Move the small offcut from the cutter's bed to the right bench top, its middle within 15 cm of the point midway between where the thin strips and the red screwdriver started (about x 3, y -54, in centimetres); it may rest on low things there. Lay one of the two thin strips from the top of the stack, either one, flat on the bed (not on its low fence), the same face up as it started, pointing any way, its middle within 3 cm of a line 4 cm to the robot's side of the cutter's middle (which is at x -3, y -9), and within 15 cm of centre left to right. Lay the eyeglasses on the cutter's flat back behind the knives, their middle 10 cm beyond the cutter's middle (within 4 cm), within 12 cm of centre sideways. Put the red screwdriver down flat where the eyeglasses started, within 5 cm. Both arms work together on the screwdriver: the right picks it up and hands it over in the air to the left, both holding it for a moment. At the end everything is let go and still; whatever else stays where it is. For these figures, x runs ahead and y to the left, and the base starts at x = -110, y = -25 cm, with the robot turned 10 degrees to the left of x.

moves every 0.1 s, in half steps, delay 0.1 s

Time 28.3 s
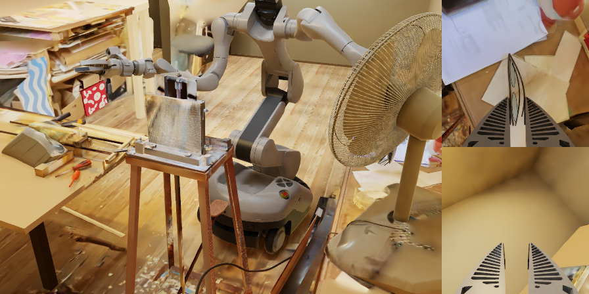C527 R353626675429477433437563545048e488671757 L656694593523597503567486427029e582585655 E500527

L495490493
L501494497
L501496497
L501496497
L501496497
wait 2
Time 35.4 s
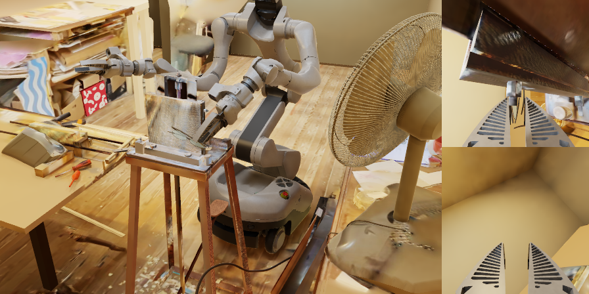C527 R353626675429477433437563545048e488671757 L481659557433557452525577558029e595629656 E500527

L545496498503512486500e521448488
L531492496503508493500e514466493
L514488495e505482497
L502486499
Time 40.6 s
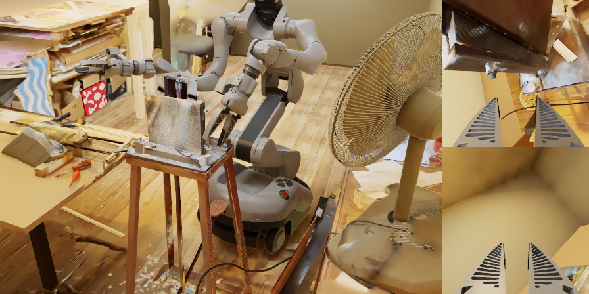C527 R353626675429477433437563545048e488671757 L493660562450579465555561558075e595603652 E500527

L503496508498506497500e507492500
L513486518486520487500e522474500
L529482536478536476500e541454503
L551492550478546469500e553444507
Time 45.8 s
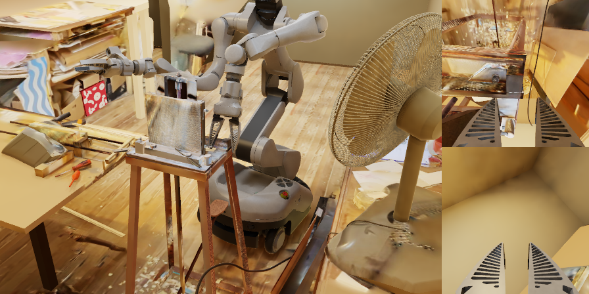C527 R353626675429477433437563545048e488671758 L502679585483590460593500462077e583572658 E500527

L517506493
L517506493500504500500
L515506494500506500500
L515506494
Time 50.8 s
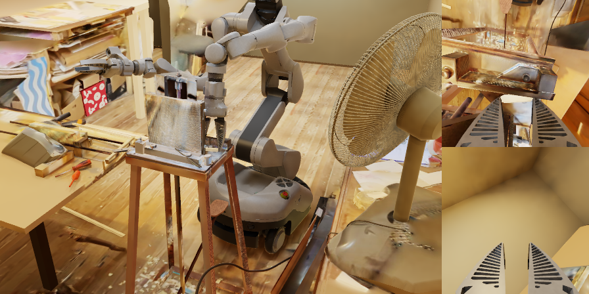C527 R353626675429477433437563545048e488671758 L491681589492596474596501473060e548586671 E500527

L506492498
L512480496
L509478496
L502470496
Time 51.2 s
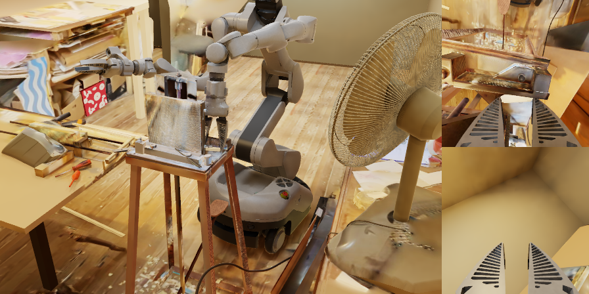C527 R353626676429477433437563545048e488671758 L493679589493596474596500473061e549585670 E500527

L506468498
L509464496
L509464496
L508462494
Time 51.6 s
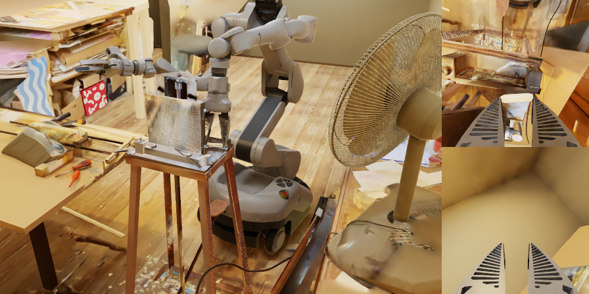C527 R353626676429477433437563545048e488671758 L496675589494597475596499473061e552581669 E500527

L507460493e511472502
L504464492e491486511
L485462496
L488482501
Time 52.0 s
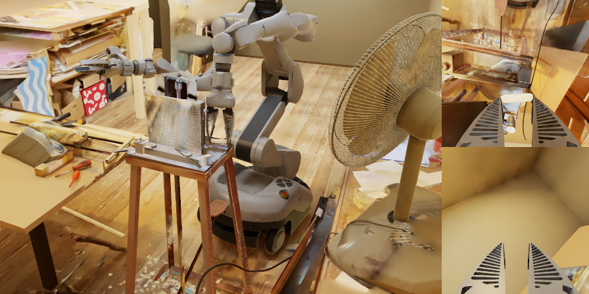C527 R353626675429477433437563545048e488671758 L498670588493596474596500474061e555576669 E500527

L491492501
L490492500e497504499
L492492498
L488490501
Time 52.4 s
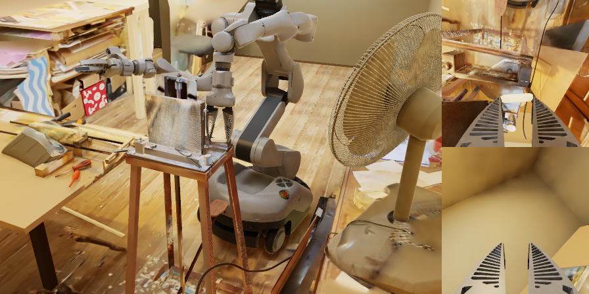C527 R353626675429477433437563545048e488671758 L498670588493596474596500473061e555575669 E500527

L493494500
L496498501
hold
Le498510497
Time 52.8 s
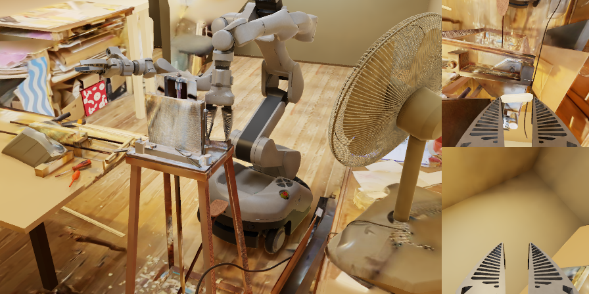C527 R353626675429477433437563545048e488671758 L497669588492596474596501473061e555575669 E500527

Le498510497
L496494508501504497500e492502503
L488472532501516494500e500482507
L489456561499532488500e515454511
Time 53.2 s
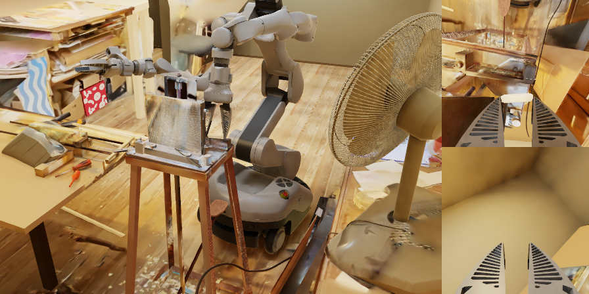C527 R353626675429477433437563545048e488671758 L496667590491596474596501471061e555573670 E500527

L483420585495546486500e531426517
L485392593490554485500e540412523
L493380592484558484500e547412529
L502380584479556483500e549418532
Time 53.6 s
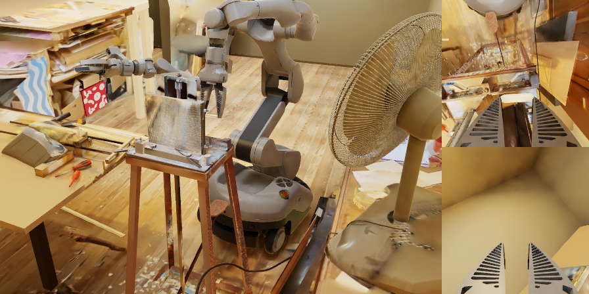C527 R353626675429477433437563545048e488671757 L491648611492596473577489437061e562558674 E500527

L511390568476550483500e546430534
L513410550478540486500e538446530
L510442525484526491500e525466519
L508474504492510496500e513486508
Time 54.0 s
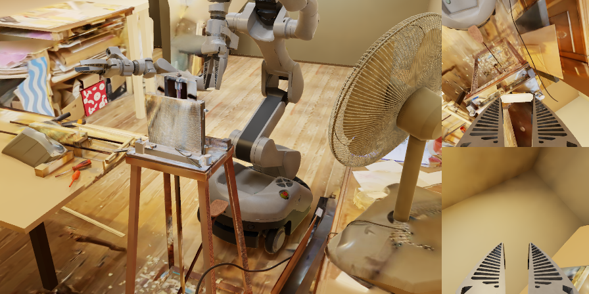C527 R353626675429477433437563545048e488671757 L491630622491592463555473421061e569547679 E500527

L505492497
L504498495
L503498498
L502498496
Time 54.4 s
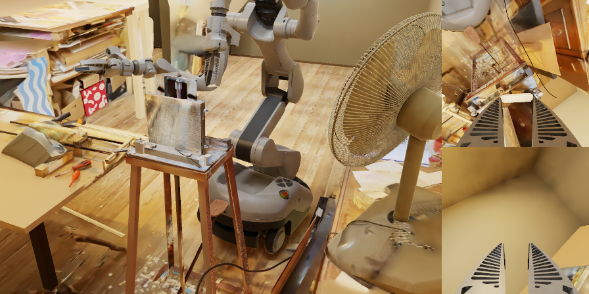C527 R353626675429477433437563545048e488671757 L492629622491592462554472420061e570546680 E500527

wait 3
B502496501
B503491503
B504486504
B505482505
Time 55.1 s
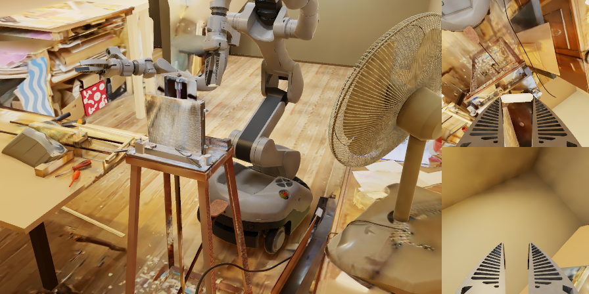C527 R352626675429477433437563545048e487671758 L492629622491592462554472421061e569546681 E500527

B505480505
B505480505
B505479505
B505479505
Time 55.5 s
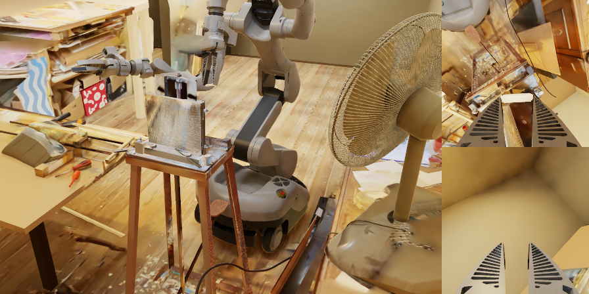C527 R349626675430477433437563545048e484671759 L489629623492592461555472421061e566546682 E500527

B505479505
B505479505
B505479505
B505479505
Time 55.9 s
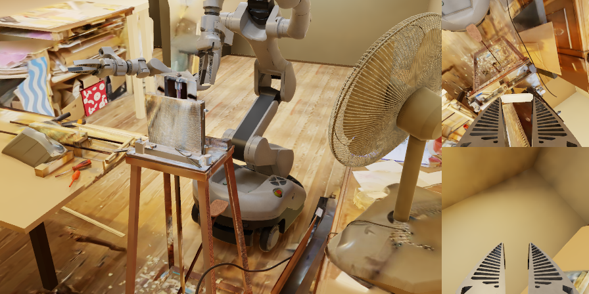C527 R345626675431477432436563544048e478671760 L485629625492592461556472422061e562546685 E500527

B505479505
B506479506
B506479506
B506479505
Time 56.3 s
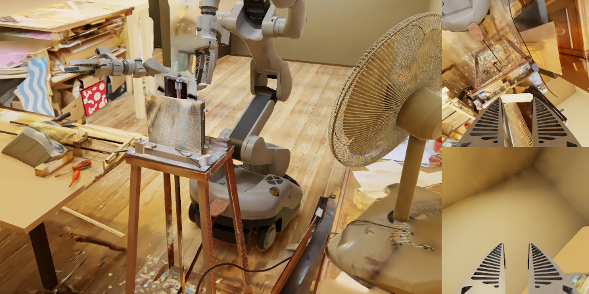C527 R341626674431477431436563543048e474671761 L482629626493592461556472422061e558546687 E500527

B506480505
B505480505
B505480505
B505479505
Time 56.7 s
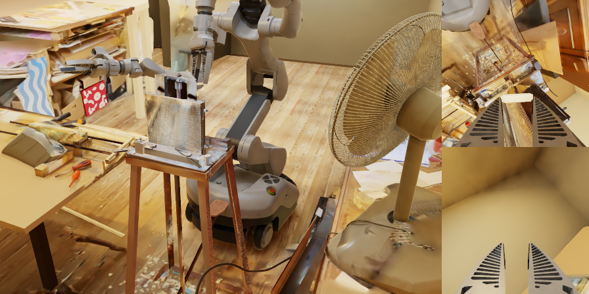C527 R338626674432477430435563543048e469671762 L479629627493592461557472423061e554546689 E500527

B506479505
B506479506
B506479506
B506479505
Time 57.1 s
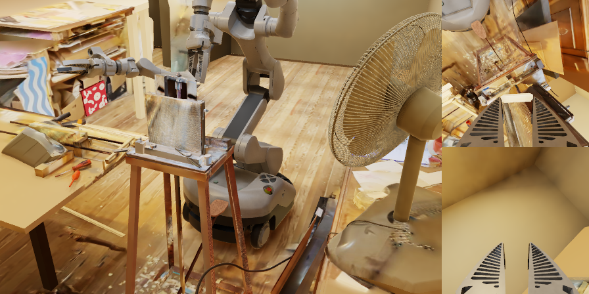C527 R334626674433477430435563542048e465671763 L476629628493592461558472424061e550546691 E500527

B506479505
B506479505
B506479505
B506479506
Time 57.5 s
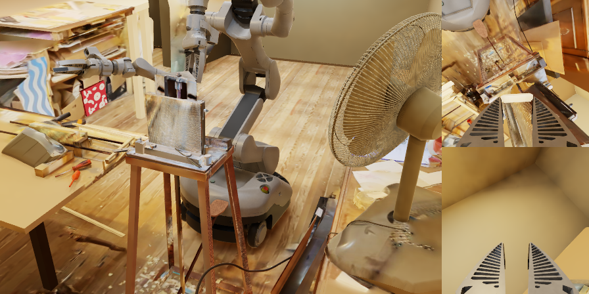C527 R330626673434477429434563541048e460671764 L473629629494592461559472424061e547546693 E500527

B505479505
B505479505
B505479505
B506480506
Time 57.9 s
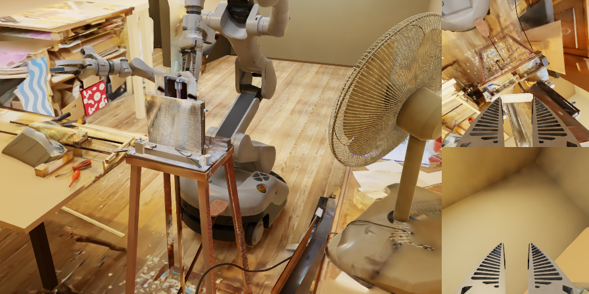C527 R327626673434477428434563541048e456671765 L470629630494592461560472425061e543546694 E500527

B506480505
B506480506
B506479505
B506479505
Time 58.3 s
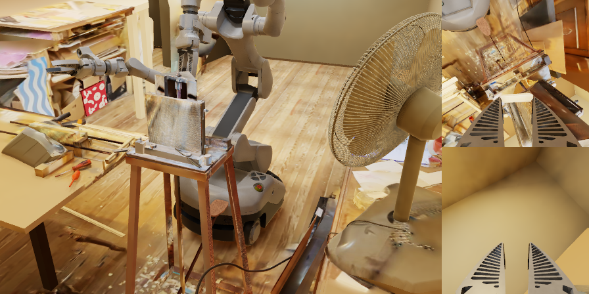C527 R323626672435477427433563540048e451671766 L466629631495592461560472426061e539546696 E500527

B506479505
B506479505
B505479506
B505479505
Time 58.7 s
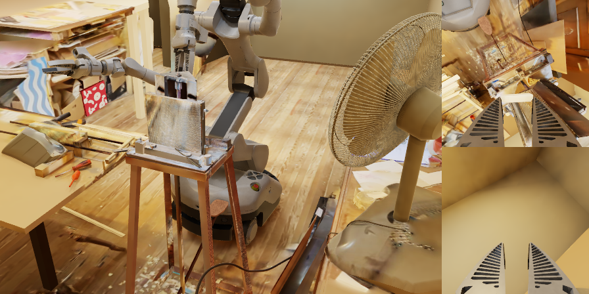C527 R319626672436477427433563539048e446671767 L463629632495592461561472426061e535546698 E500527

B505479506
B506479505
B506479505
B506479505
